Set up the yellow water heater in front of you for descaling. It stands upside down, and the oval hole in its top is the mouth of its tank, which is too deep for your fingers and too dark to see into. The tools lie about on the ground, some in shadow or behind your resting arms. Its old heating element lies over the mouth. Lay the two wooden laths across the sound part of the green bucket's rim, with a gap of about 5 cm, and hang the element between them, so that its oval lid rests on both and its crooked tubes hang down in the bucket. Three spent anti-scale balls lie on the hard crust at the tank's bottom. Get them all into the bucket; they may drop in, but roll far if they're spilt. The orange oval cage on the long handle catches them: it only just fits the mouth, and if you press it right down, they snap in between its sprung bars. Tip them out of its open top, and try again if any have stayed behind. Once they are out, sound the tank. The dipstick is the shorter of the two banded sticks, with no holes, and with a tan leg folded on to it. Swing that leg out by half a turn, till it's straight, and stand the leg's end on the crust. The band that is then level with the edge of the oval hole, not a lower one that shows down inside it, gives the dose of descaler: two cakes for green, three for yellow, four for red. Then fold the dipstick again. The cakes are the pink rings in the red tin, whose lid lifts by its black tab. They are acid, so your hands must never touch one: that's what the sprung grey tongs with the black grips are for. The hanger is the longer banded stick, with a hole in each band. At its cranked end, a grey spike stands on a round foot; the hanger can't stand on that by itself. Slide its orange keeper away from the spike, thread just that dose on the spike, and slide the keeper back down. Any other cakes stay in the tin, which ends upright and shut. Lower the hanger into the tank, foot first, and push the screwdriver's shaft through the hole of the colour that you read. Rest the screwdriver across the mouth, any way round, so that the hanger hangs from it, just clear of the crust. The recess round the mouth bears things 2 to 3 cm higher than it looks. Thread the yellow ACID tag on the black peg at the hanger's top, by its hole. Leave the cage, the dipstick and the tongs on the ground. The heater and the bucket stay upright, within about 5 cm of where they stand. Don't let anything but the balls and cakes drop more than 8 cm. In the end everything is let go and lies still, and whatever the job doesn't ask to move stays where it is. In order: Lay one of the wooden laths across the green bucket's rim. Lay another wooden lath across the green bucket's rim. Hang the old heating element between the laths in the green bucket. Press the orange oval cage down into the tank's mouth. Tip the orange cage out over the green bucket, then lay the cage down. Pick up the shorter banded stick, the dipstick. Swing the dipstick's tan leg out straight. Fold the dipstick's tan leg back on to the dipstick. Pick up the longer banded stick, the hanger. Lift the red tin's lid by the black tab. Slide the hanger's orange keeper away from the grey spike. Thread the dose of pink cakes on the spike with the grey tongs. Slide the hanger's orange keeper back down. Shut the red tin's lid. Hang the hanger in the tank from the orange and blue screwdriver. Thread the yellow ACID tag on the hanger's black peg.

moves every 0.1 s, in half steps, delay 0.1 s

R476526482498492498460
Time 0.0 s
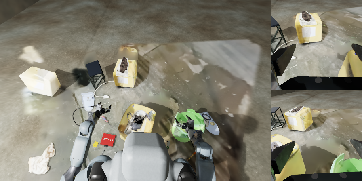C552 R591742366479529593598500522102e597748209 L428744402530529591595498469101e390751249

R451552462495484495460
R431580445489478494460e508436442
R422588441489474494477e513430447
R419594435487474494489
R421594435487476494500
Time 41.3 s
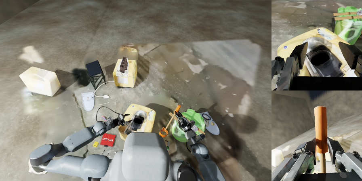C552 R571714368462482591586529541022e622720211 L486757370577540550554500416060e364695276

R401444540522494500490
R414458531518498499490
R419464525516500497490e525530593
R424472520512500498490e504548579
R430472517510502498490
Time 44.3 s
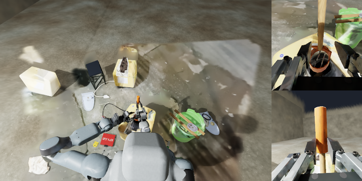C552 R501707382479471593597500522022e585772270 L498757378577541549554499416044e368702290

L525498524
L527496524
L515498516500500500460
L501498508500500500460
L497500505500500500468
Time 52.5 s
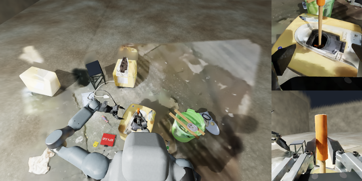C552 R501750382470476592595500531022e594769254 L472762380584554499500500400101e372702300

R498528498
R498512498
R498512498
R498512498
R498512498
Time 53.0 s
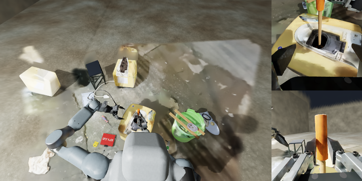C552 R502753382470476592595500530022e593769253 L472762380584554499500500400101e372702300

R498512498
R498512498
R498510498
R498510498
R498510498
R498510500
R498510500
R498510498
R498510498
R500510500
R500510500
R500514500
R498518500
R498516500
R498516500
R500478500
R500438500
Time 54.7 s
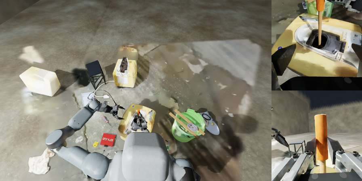C552 R501753382470477593595500530022e593769254 L472762380584554499500500400101e372702300

R502392498
R502354498509500503490
R504344499509500505490e476512512
R504350499507500505490e466516516
R510366498507500505490
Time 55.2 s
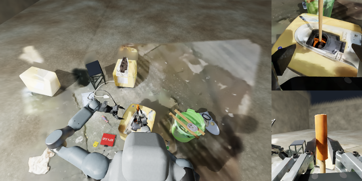C552 R500732382469480593595499531022e591770256 L472762380584554499500500400101e372702300

R508384497509500505490
R508398497507502505490
R509406496507500503490
R520410497507500503490
R526416495507502503490e490502524
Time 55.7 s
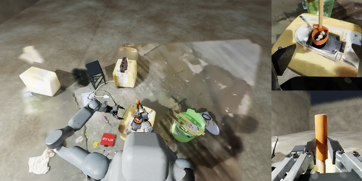C552 R501712382469480593595499531022e586772262 L472762380584554499500500400101e372702300

R519440495507502503490
R511464494507500503490
R506478497
R508478497
R508478497
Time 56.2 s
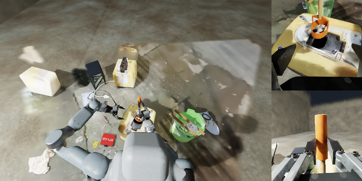C552 R503706382469479593595500531022e585773265 L472762380584554499500500400101e372702300

R505478495
R504484497
R502492498
R502494500
hold
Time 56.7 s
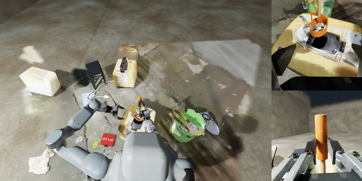C552 R504704382470477593595500531022e585773265 L472762380584554499500500400101e372702300

hold
hold
hold
R541494503504502509490 L489522470501506504460
R582488506507504517490 L477544439503512508460
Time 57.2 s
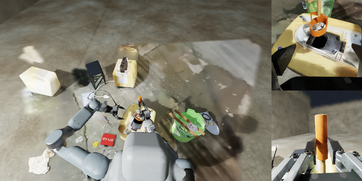C552 R506702382470474592595502531022e587771262 L472763378583555498497501400091e371702298

R623492507508510521490 L464560413502516510460
R639492504508510525490 L462560399502520512470
R646498498505510526490e530476407 L460554391504524513482
R648500496503512526490e518476407 L460548389506526513492
R649504490501514526490 L463554393504524513500
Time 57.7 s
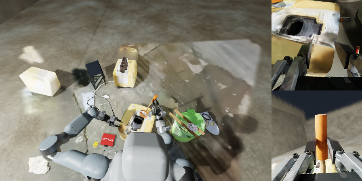C552 R536699382482464592594521526022e596766247 L462777356576564488480504402043e367700289

R646508486500512524490 L463562395504524511500
R643510481500512522490 L467574404502522510500
R645514480498514521490e494472422 L468584412502518510500
R642518479496516521490e483476426 L474594423502518510500
R648520476496518523490 L475600429497516509500
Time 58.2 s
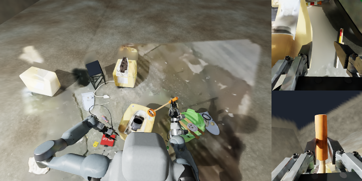C552 R572700378500462592589543518022e599759227 L453796332565573476460506409042e365699282

R644522475496516521490 L481608438497514507500e506538511
R645524472496516521490 L478614445497514509500e509546515
R645526470496518521490 L484616454497512507500
R645528470497518519490 L483616462497510507500
R643530471497518519490 L482610467497508507500
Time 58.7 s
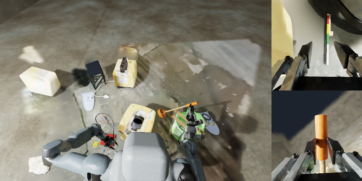C552 R607705371520466592579561505022e595754214 L448824319556576468447503415042e368708286

R645534470495518519490 L485600472497506505500
R641534471497518519490 L489584484
R643536471499518518490e484510503 L490574490498502502500
R643540471499518518490 L491566495
R645536470501520516490 L494560499e519544505
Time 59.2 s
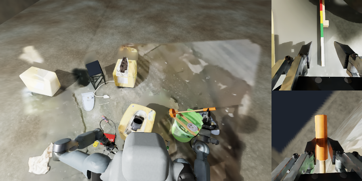C552 R646714363540474588565576493022e592755213 L447847314552577464442501418042e373719292

R641538471503520516490 L492536499e509528496
R639542473503518516490 L494512501
R640548475503518516490 L494502503
R642550475504520513490 L496500503
R638554476506520513490
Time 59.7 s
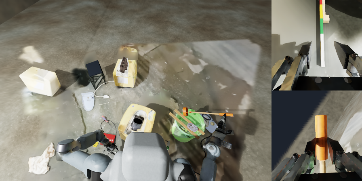C552 R677722358555477580554583487022e593758219 L447852314552577464443500418042e375724293

R637558474506518513490
R609586473514512522490
R584614469520506531490
R556642474523502537490
R542646476527502538490
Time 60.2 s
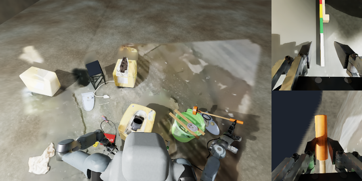C552 R704742351567479571535593495022e593763229 L446852314552577464443500418042e375724293

R524652488527500540490
R517654493527500540490
R504652499527502540490
R493652505527502540490
R480648516527500538490
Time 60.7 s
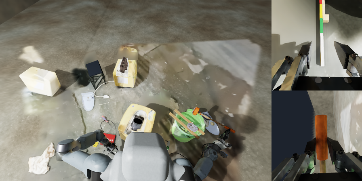C552 R708777349573484566502598521022e585771242 L446852314552577464443500418042e375724293

R475644519527502538490
R475616517522502531490
R476588516514500522490
R489544508508500511490
R496518503
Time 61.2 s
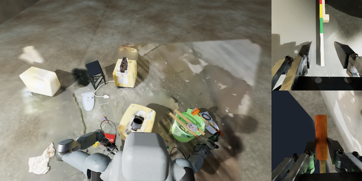C552 R703804352577491563478589540022e579774254 L446852314552577464443500418042e375724293

R500504500
hold
hold
hold
hold
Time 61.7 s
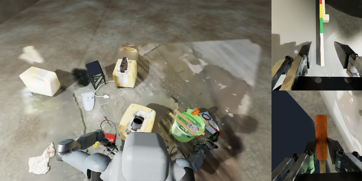C552 R703806352577491563477589540022e579775253 L446852314552577464443500418042e376726293

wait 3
R523512468491510516490 L498534500
R545524435483518531490 L498566500
R561520408478522534490 L497572492498498500500
R567526399472524537490 L492562491
R563534395467520534490 L493548495
R557538396463516531490e558476459 L497538496
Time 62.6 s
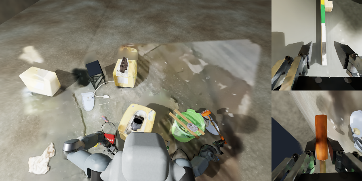C552 R715816334583528548455585527022e579774248 L446865315552577464443500418042e381732296

R546554392459510530490e567470454 L499534494
R536562396456504526490 L499534494
R526578394454500524490 L499520494498500502460
R518586395452496525490 L499508494498500502460
R508596399451490523490 L501502496498500500470
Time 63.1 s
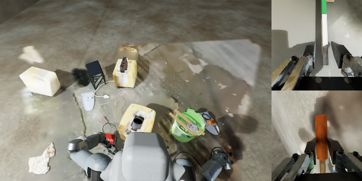C552 R725832308574563525436576499022e595766241 L445871315552578464444500417020e385737297

R504602406453486523490 L503500495500500498490
R497604425461488519490 L501502496500500500492
R496596444470490513490 L503502495500500500492
R493586475485494509490 L503500495500502500492
R498578486494498503490 L501500496
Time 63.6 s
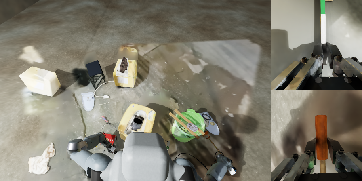C552 R726856291561579509427561468022e607759243 L445872315552578464444500417009e385737297

R497560494
R497544492
R499530496
R500526498
R498516498
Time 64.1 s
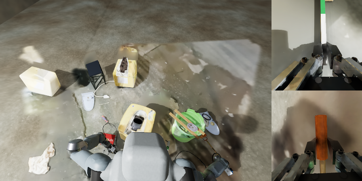C552 R726868290561579508427560467022e609759252 L445872314552578464443500418009e385737297

R499506496
R499502496
R499502496
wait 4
R500500498500502500521 L493466505
R500500498500502500521 L487432508
R498500500500500500517 L497402519501496496492
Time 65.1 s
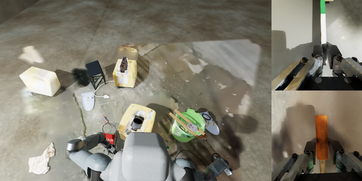C552 R726869290561579508427560467030e610759254 L444868313551578463443498418009e382734296

R498500502500500500505 L514390524503496491492
L530376523506494489492
L539364524508492486492
R486482499 L547358524507492482492
R471462499 L552360527509492482492e469444453
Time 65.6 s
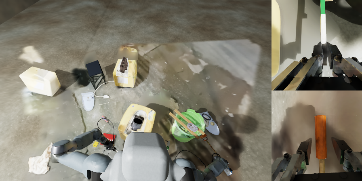C552 R725869290560579507426559467040e609759252 L447838317559575468449504414009e371717288

R462448503503494493500 L555364533509492482492e476452456
R459442509506488489500 L559366534507490481492
R447442511506486487500 L562374542507490481492
R443438512507484484500 L564376550509492480492
R423424526510474478500 L571384556511492480492
